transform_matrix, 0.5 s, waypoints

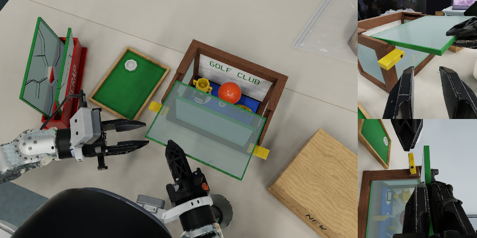R 240 51 129, 69 72 -5, 8 0 100, 6. L 240 114 110, 60 -80 -9, -80 -60 0, 27. Camera 99 -34 681, 32 17 -93, 46 -89 0
right matrix: -0.717 0.078 0.693 0.240 0.695 0.001 0.719 0.051 0.056 0.997 -0.055 0.129; gripper: 0.006
left matrix: 0.054 -0.801 0.596 0.240 -0.067 -0.598 -0.798 0.114 0.996 0.003 -0.086 0.110; gripper: 0.027

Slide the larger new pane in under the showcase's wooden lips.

right matrix: -0.723 0.041 0.690 0.266 0.690 0.004 0.724 0.052 0.027 0.999 -0.031 0.123; gripper: 0.000
left matrix: 0.053 -0.801 0.596 0.240 -0.068 -0.599 -0.798 0.114 0.996 0.002 -0.086 0.109; gripper: 0.028
